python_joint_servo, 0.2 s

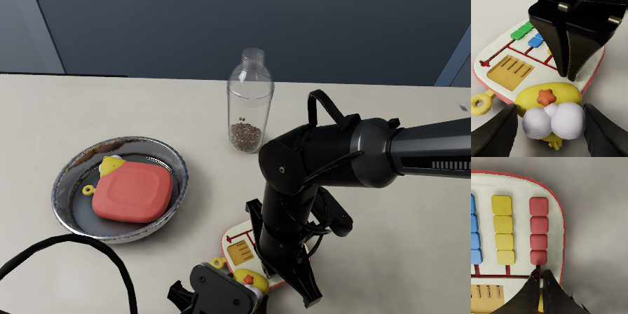R joints 50 109 -62 8 54 104, 208 -67 35, -4 1 -100, -89 -46 3, 0. L joints -82 121 -34 -61 -53 6, 175 -24 26, 74 -44 -51, -51 -86 1, 55. Camera 0 7 509, 68 -2 -73, 3 -100 4
right.servo_j([0.875, 1.910, -1.080, 0.134, 0.945, 1.811])
right.gripper.move(0.000)
left.servo_j([-1.434, 2.105, -0.585, -1.071, -0.923, 0.112])
left.gripper.move(0.055)

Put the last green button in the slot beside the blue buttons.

right.servo_j([0.882, 1.876, -1.110, 0.118, 0.996, 1.824])
left.gripper.move(0.014)
